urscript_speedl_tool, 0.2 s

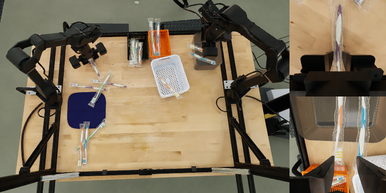R 270 852 491, -12 98 14, 0 14 -99, 26. L -286 1009 469, 0 100 0, -86 0 -50, 17. Camera 1027, 0 96 26, 100 0 0

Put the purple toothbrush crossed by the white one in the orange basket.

speedl(in_tool([0.000, 0.000, 0.000, 0.00, 0.00, 0.00]), a=5) # right
rq_move(172) # right
speedl(in_tool([0.002, 0.002, -0.108, 0.00, 0.00, 0.00]), a=5) # left
rq_move(255) # left
